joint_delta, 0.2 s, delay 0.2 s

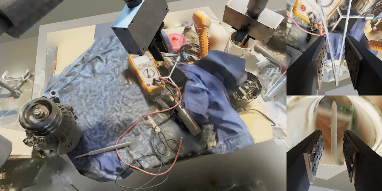R joints 150 -92 -103 -46 12 92 -98, 623 -279 87, 19 -29 -94, 82 57 0, 23. L joints 17 96 -51 -42 -78 82 -93, 556 42 188, -19 -36 -91, 75 -65 10, 20. Camera 196 187 647, 47 -13 -87, -26 -97 0

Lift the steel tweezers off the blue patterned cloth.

R499503502484500514499499 L516502480478486487448498
